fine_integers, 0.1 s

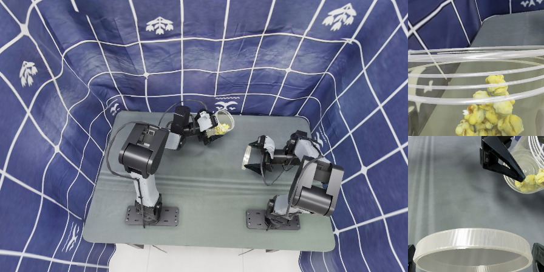R 217 -140 119, 22 88 -42, 97 -25 -2, 93. L 360 -11 108, 38 -87 -30, -92 -32 -25, 94. Camera -189 41 947, 51 0 -86, 3 -100 1
21727,-13955,11873,-17394,-13367,-11012,9334,36015,-1050,10795,16617,-14308,14476,9366

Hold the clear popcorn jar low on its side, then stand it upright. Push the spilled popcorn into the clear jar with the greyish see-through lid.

21820,-14243,11849,-17482,-13275,-11199,8322,36120,-1174,11277,15685,-13677,13033,8298
